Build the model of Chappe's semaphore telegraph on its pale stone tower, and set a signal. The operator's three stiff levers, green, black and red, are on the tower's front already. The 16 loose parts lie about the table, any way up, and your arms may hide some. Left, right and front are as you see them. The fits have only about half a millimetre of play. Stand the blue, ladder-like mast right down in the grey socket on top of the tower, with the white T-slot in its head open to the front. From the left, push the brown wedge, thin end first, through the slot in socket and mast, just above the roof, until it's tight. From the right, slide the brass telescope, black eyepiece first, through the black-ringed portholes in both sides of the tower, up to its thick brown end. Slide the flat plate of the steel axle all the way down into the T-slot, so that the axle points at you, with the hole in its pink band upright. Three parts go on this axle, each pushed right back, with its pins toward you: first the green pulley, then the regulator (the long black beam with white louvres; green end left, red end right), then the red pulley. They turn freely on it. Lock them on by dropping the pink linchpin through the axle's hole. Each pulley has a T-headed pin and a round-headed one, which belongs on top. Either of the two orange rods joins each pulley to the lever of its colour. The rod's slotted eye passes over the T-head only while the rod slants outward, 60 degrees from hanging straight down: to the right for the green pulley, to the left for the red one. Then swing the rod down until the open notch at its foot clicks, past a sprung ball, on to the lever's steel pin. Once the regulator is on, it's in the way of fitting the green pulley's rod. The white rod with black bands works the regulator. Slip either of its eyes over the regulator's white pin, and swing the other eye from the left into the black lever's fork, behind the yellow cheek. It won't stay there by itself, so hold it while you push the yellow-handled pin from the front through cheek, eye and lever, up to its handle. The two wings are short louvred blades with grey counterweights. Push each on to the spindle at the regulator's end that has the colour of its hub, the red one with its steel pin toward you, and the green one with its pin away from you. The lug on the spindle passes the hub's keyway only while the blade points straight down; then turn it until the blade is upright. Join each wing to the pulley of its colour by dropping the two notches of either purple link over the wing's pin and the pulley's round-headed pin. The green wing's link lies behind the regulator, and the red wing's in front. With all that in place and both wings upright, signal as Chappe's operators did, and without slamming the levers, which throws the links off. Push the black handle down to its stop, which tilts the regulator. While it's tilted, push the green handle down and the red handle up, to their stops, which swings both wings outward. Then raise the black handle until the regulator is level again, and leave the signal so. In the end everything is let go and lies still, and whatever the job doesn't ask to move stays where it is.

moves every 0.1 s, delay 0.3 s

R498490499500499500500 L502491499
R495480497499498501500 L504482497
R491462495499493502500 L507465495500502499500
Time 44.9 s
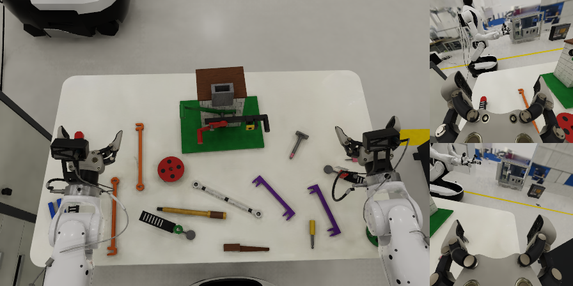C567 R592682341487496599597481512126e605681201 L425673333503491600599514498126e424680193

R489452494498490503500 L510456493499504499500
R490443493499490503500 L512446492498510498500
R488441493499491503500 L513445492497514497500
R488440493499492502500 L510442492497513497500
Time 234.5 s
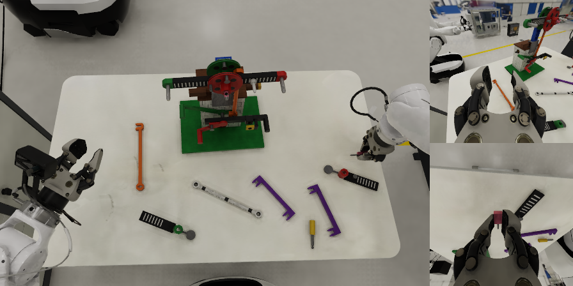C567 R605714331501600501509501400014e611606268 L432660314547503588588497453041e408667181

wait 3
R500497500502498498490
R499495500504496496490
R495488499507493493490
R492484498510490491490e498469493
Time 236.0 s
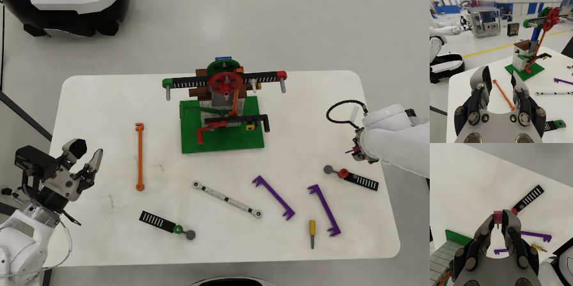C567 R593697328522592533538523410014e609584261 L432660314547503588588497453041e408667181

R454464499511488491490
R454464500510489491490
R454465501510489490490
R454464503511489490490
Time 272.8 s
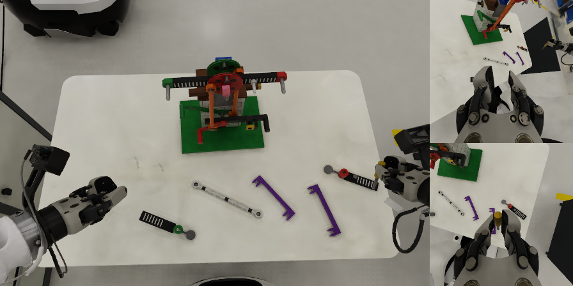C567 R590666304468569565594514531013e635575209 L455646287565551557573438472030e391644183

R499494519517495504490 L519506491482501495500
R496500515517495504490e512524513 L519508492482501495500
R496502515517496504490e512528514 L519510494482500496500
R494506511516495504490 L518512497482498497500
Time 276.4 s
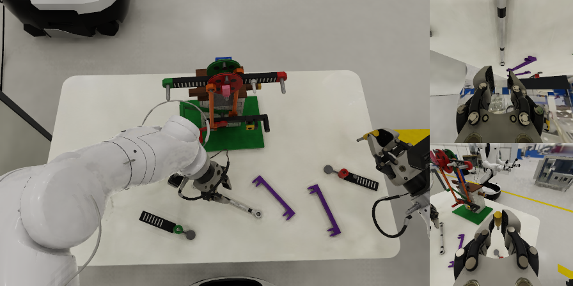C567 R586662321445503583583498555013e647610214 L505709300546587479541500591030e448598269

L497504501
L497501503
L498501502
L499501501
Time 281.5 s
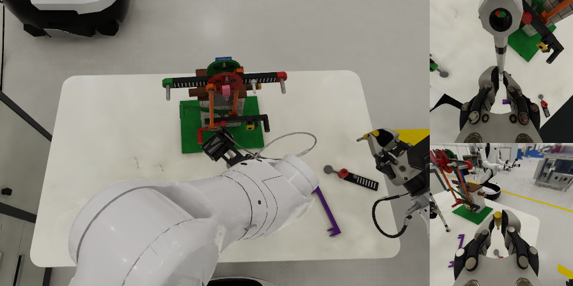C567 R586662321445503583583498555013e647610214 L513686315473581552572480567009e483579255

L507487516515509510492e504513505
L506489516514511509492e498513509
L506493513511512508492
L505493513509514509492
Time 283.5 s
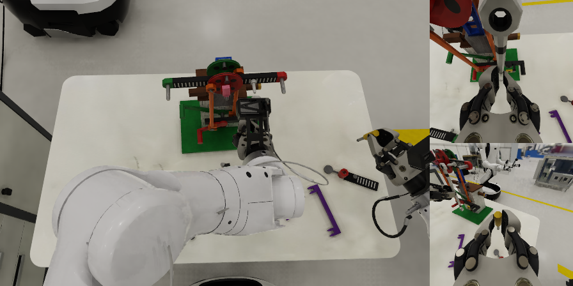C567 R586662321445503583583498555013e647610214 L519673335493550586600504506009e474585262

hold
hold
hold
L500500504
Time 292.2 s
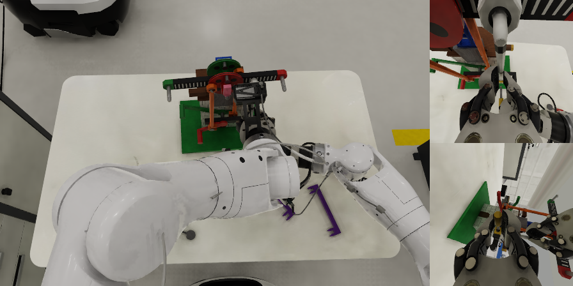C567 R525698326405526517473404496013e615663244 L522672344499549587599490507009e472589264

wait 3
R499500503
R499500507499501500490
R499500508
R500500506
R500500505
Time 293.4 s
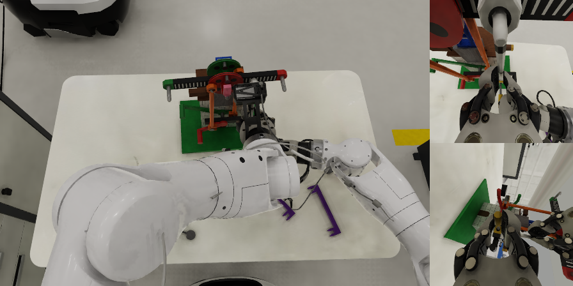C567 R524698329405526517473404497013e612662246 L522672344499549587599490507009e472589264

hold
hold
hold
hold
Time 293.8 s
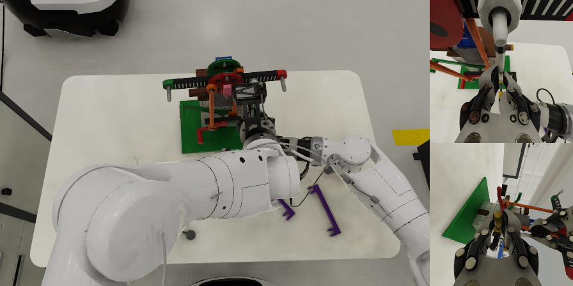C567 R525698331405526517473404497013e611662247 L522672344499549587599490507009e472589264

R499500503
R499500505
R499500506
R499499508
R500499507
R500499507
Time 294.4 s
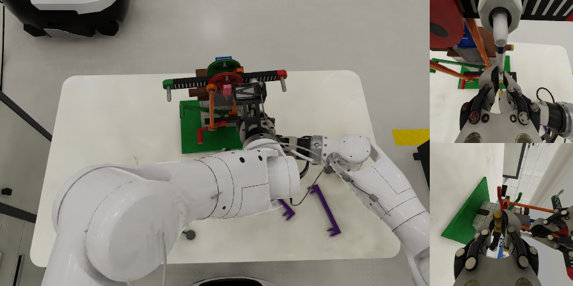C567 R524698332405526517473404497013e610662248 L522672344499549587599490507009e472589264

R499500507
R499499507
R499499507
R499499506
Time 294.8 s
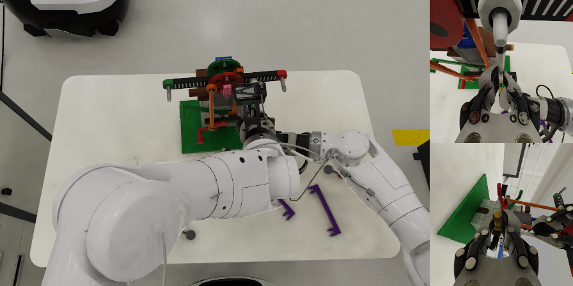C567 R524698335405526517473404497013e608662250 L522672344499549587599490507009e472589264

R500499506
R500498506
R500498504
R500499502
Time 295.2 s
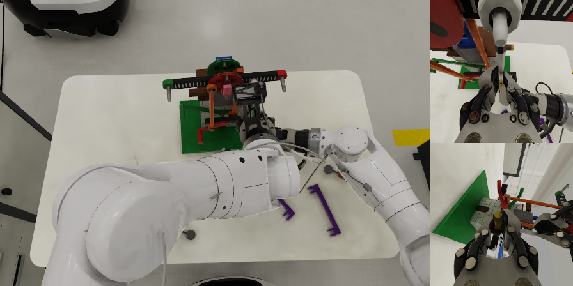C567 R524698337405526517473404497013e606661252 L522672344499549587599490507009e472589264

R500499502
R500499502
R500498502
R500498502
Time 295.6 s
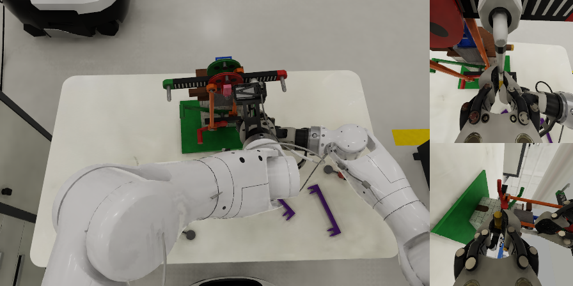C567 R524698338405526517473404497013e605661253 L522672344499549587599490507009e472589264

R500499502
R500499502
R500499502
R500499502
R500499502
R500499502
R500499502
R500499501
R500500499500500500490
R500500500500500500518 L500500500500500500514
R500500500500500500518 L500500501500500500505
R500500499500500500515
R500501499 L498499501
R500502498 L498499501
R501502498
R501502498
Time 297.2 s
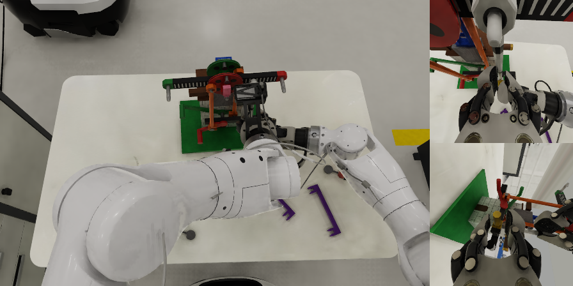C567 R524697338405526517473404496030e605661253 L522673344499550587599490507014e472589264

R507499498 L499496495
R512497497 L499493489
R521495496 L501489481
R526493494 L501485476
R523494496496503498500 L493481474
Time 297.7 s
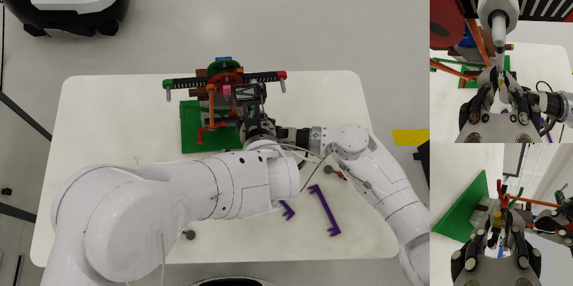C567 R525697338405526517473404497030e607661252 L522672343499549587599490507014e472587264

R516495499493507497500 L486479475e479477493
R509495499495506498500 L486482480e482480493
R512494500495507497500 L482485484495503500527
R516492503492509496500 L475484486491505500527
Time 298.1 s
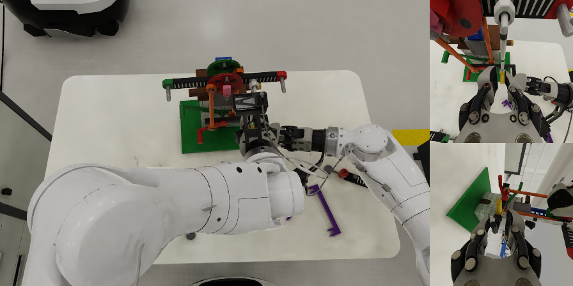C567 R535695337406528519471404502030e613659249 L520666334499549587599490507014e468581261

R517490503493509496500 L471480489491504499518
R518489504493509496511e510498490 L470483489490505500500e468470476
R520489504493508496511e509498491 L468484491490506500500e469471473
R521487506493509497507 L465483493491505501500
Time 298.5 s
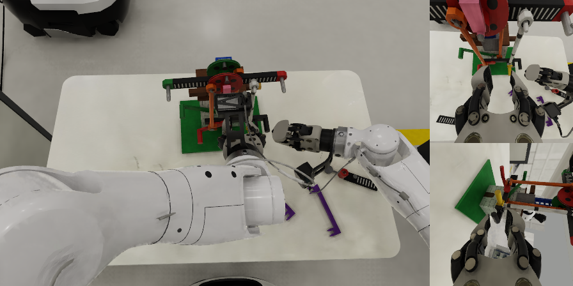C567 R540693337410536527467407515030e620657245 L511659327503556582599490504038e456572256

R513492504496506498500 L477489496494502500500
R513492503496505498500 L478491496494504500500
R519492504493507497500 L472491493492507501500
R525487506493509496500 L462487495492506501500
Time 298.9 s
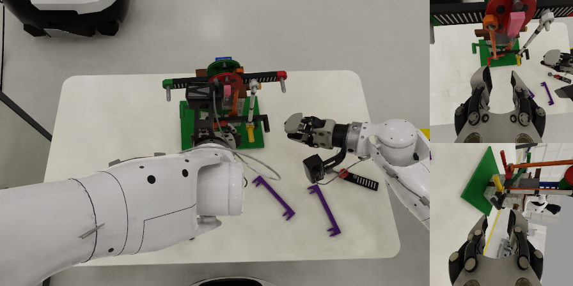C567 R548689339416543533465411528040e624655242 L500654324509567573599490498040e443562247

R515490505497506497500 L476491497495503501500
R514491504497506498500 L475493498499504501500
R519492503493508497500 L471493496501509500500
R525489505493509496500 L461492495501509501500
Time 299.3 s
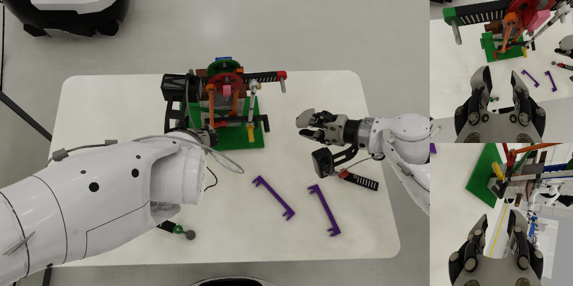C567 R556686340422550537464415540040e627652240 L489650321514575565599489490040e433558239

R515491504496505498500 L474495496500505501500
R515492503496505498500 L475496497505503499500e474506484
R520494502493508496500 L470496496509505498500e465510479
R524491503493510495500 L464498494510505497500
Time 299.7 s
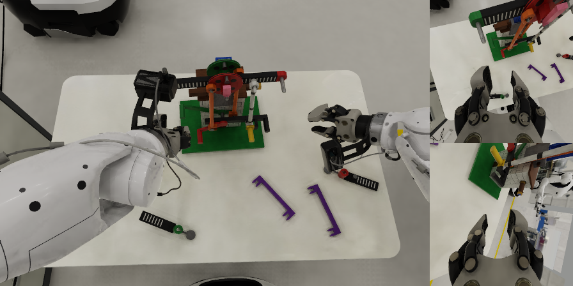C567 R563683342428557540465421550040e629650239 L477648320521575563597491480040e424558230

R513492502497505498500 L478498496506503498500
R514495501496505498500 L477501496507502498500
R520497499492509496500 L471500497511503497500
R521495501493510496500e507488499 L467503495510502497500
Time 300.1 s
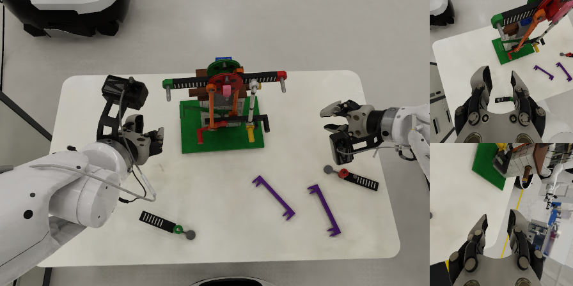C567 R571681342435564541467428561040e631648239 L466646318526566570596491472040e412561222

R519497498493509496500e512478499 L468504496512503496500
R524503494490511494500 L466506496514503495500e469528478
R517502496493508495500 L472509496509501496500e477523484
R516506493492508495500 L476509497511502495500
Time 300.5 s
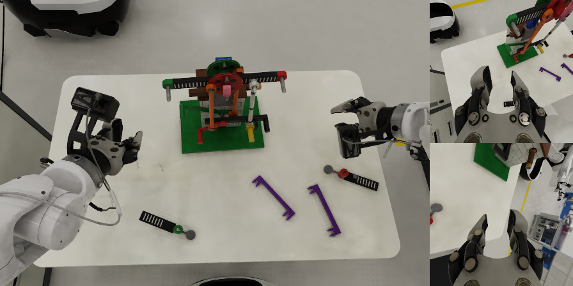C567 R578679342443571542472436571040e633644239 L455646317532554578594493466040e404566215

R518510489489512495500 L472509498516504494500
R521514486488514493500 L468518497516502493500
R517517484488513493500 L472520498516502493500
R513520481488512493500 L480520498514503493500
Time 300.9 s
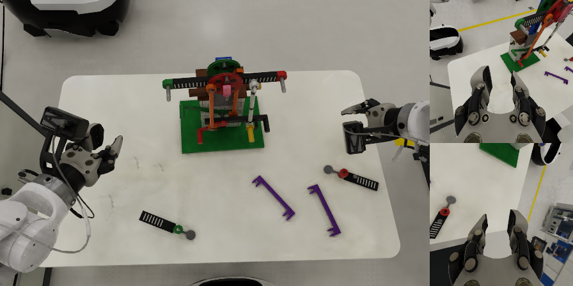C567 R586681339454580540480447583040e637635239 L445648316540535585591495459040e394576209

R511522481488513494500 L483519499513502493500
R506524480488513494500 L488518500508501496500e486544493
R504526480488513494500 L489518500504501498500
R500527480488513494500 L494508501
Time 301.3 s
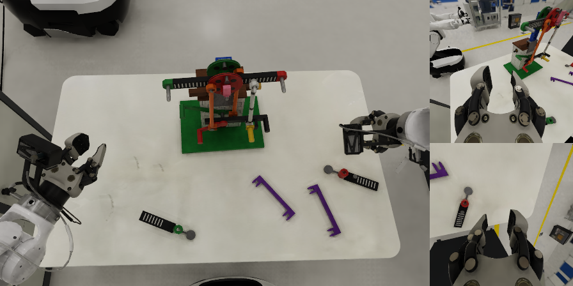C567 R593688332470590532493464593040e638629239 L435654314546510588589497454040e387591208

R500525482488512495500 L496503501
R498516488492507497500
R501513492494506497500e494512505
R501514492493508496500e493514506
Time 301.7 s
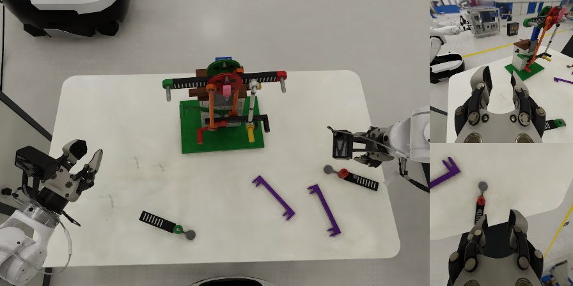C567 R595698324484597521510481598040e637631241 L432660314547503588588497453040e383603206

R498515491493508497500
R499510494495505498500
R500509496496505498500
R500509497496505498500
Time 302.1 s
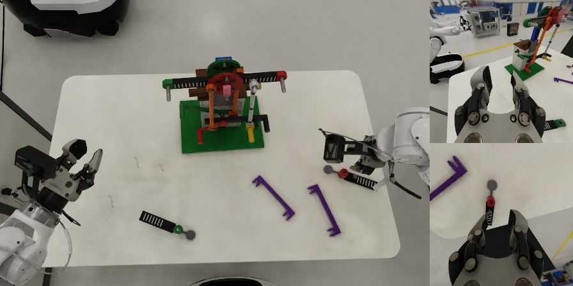C567 R595704320491599512520490597040e634635243 L432660314547503588588497453040e383603206

R500508496495504498500
R500507497495505497500
R500506499497504498500
R500505499497504498500
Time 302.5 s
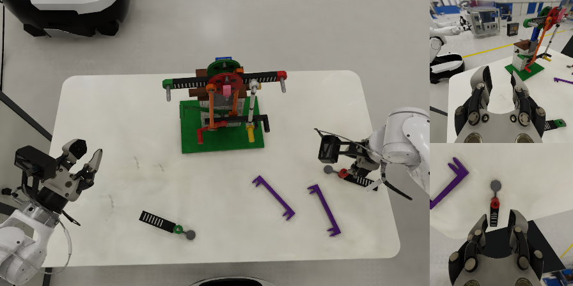C567 R594708318494600506527495596040e632636245 L432660314547503588588497453040e383603206

R501505499496505498500
R499503500497503499500
hold
hold
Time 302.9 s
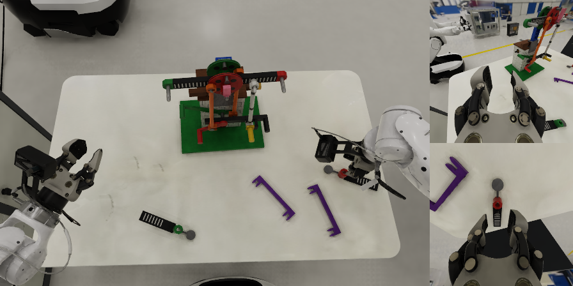C567 R594710317498600501533500594040e630637248 L432660314547503588588497453040e383603206

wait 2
R501509500
R501517500
R500524498
R500525498
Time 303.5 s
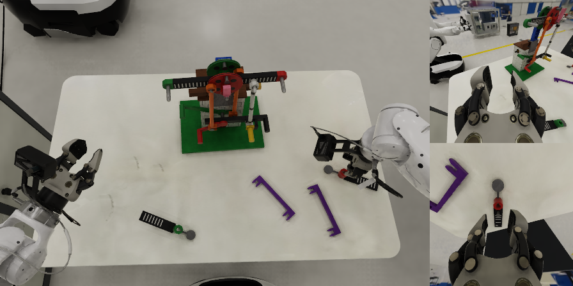C567 R594711317498600500535501594040e629638249 L432660314547503588588497453040e383603206

R500520498
R500514498e495511499
R500507499500499500460e497509498
R500503499500500500460
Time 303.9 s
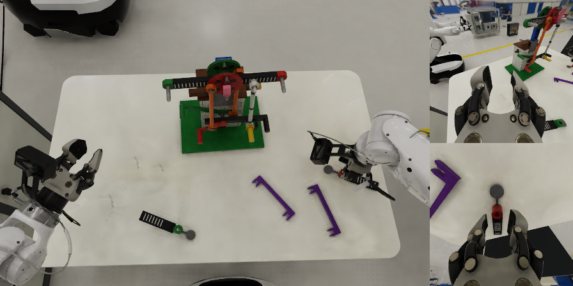C567 R594719317499600500535501594040e627641249 L432660314547503588588497453040e383603206

R500501500500500500473
R500501500500500500478
R500501500500500500478
R500501499500500500478
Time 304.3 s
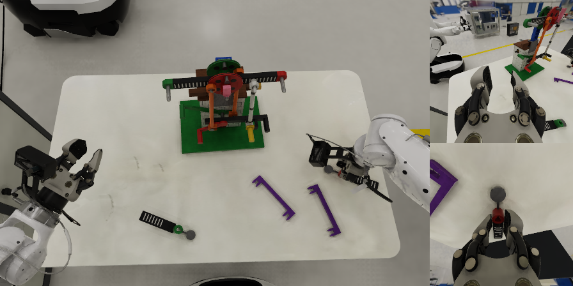C567 R594721317499600500534501594023e627643249 L432660314547503588588497453040e383603206

R500494499
R500487499
R500478501
R500473503
R500477503
R500482502
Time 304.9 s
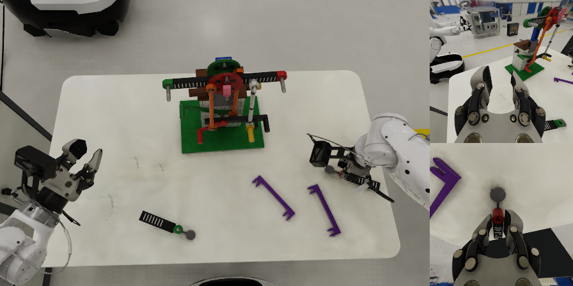C567 R594719316499600499534501594023e627642248 L432660314547503588588497453040e383603206

R500491501
R499496501
R499498501
hold
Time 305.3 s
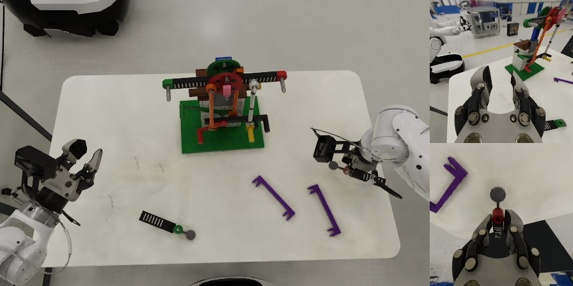C567 R594711316499600499534501594023e629640248 L432660314547503588588497453040e383603206

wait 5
R500490500
R501480500
R502471502506502500490
R502468502511503500490
R500473502515504500490
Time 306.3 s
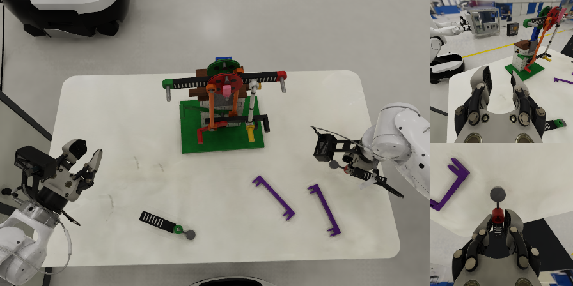C567 R594708316499600499534501594023e630639248 L432660314547503588588497453040e383603206

R499479502517505500490
R498482499517505500490e517487475
R497482499517506501490e515487476
R496482499517506501490
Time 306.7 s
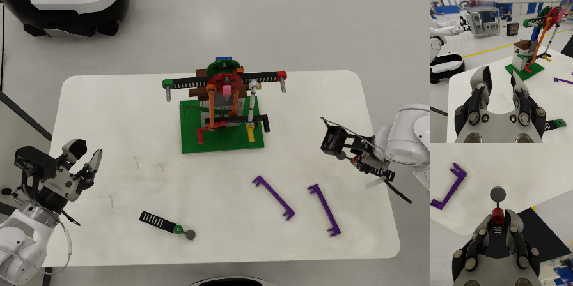C567 R594697318499599516540485590023e635634242 L432660314547503588588497453040e383603206

R494482498517506500490
R492482499517507501490
R490482499516507502490
R489482499516507502490
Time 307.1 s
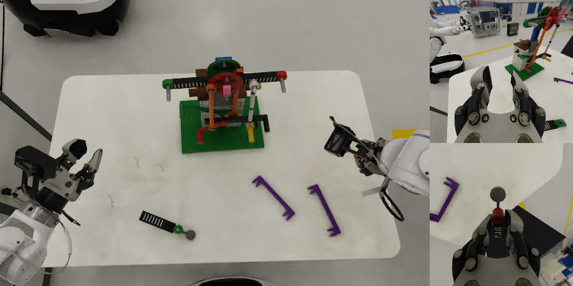C567 R593689318500591541549464579023e641630234 L432660314547503588588497453040e383603206

R487482500516507502490
R485483499515508503490
R484484499515508504490
R481485499515507505490
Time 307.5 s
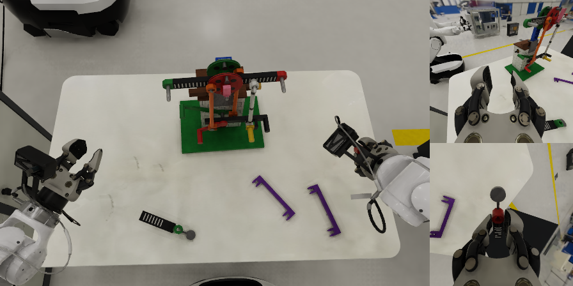C567 R589681318504578562560448561023e643628229 L432660314547503588588497453040e383603206

R480485499514508506490e493518506
R478485500513507508490e491521509
R477484501514507509490
R477485502514507510490
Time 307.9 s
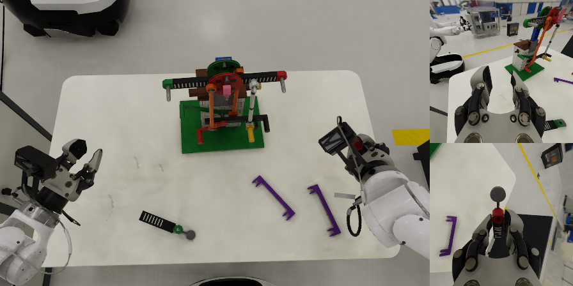C567 R583674319508562578570441540023e642631230 L432660314547503588588497453040e383603206

R474487501512505511490
R474487502512504512490
R473486503512504513490e481534506
R473488503511502514490e478540500
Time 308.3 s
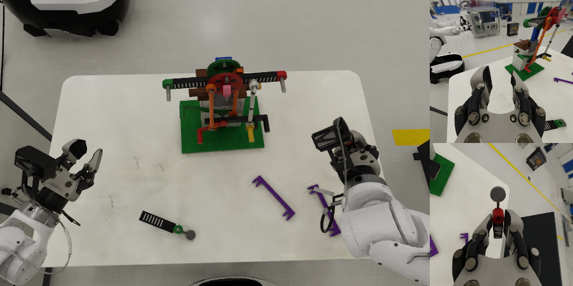C567 R573667319510546588582446519023e637640234 L432660314547503588588497453040e383603206

R474488504511501515490
R476488506511500514490
R475489507512499514490e476535491
R475491507512498514490e474539484
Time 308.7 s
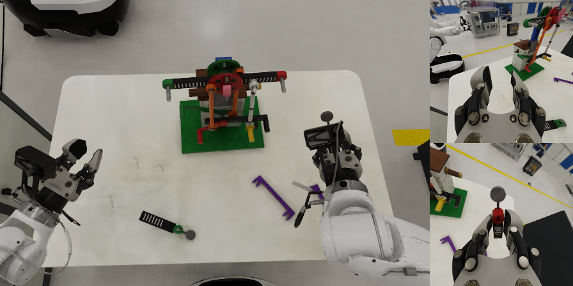C567 R562661321505532594592462508023e629652237 L432660314547503588588497453040e383603206

R477493507511497514490
R479493509512496513490
R480494509512496512490e472531479
R483497511508498508490e466532481
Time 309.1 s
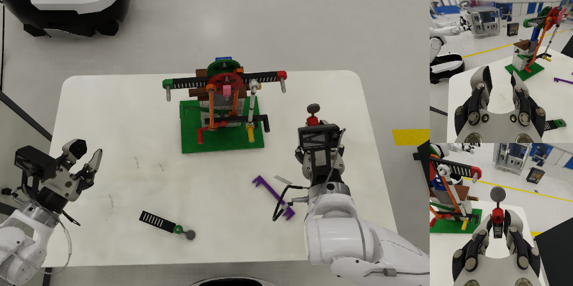C567 R550655323497515599598482506023e620664233 L432660314547503588588497453040e383603206

R488499512504500505490
R490497511503500502490
R490497509502499502490e476514494
R492498506e474516488
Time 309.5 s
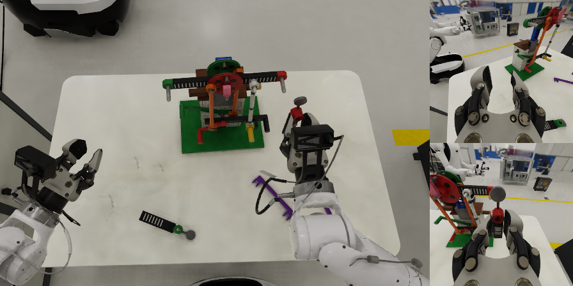C567 R542652327491500600599495509023e611674228 L432660314547503588588497453040e383603206

R498501506
R499501507
R498501508e482508494
R498500508e479510492
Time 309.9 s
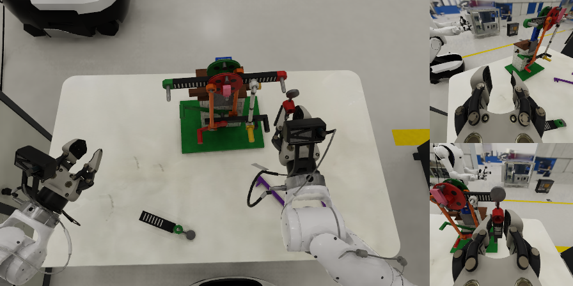C567 R538650330490498599599498510023e602679226 L432660314547503588588497453040e383603206

R500502507
R500501505
R499500502
Re494503495
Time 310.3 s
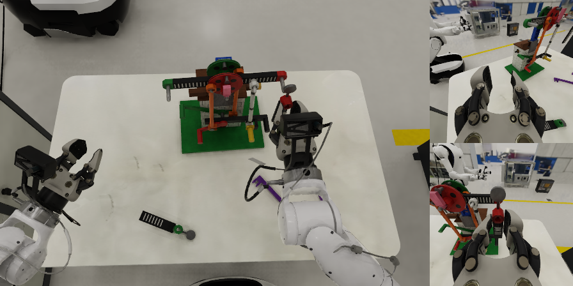C567 R537650333490498599599498510023e596681225 L432660314547503588588497453040e383603206

Re494503495
R501502500
hold
hold
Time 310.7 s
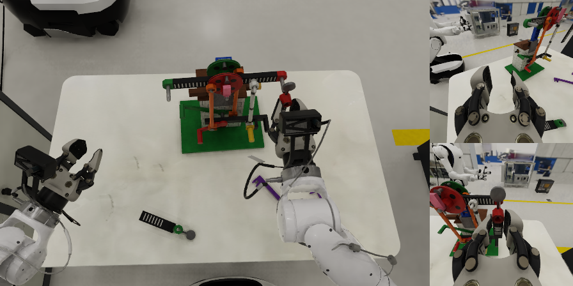C567 R536650334490498599599498510023e595682225 L432660314547503588588497453040e383603206

hold
hold
hold
hold
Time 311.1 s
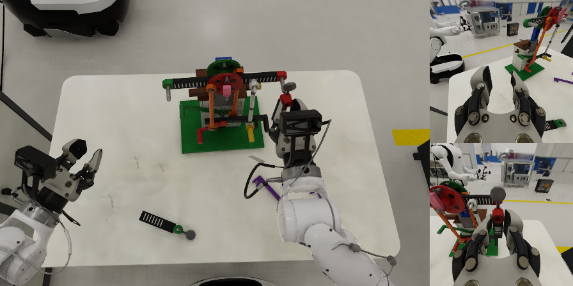C567 R537650334491498600600498509023e594682224 L432660314547503588588497453040e383603206

hold
R500500502501500500490
R500500504
R500502505
R500500505e491503497
R500499503e492503497
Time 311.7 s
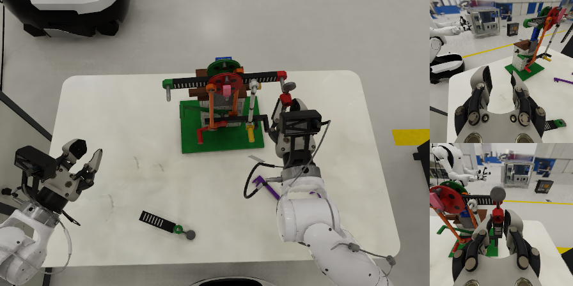C567 R537651335490497599600497509023e594682224 L432660314547503588588497453040e383603206

hold
hold
hold
R501500503501500500490
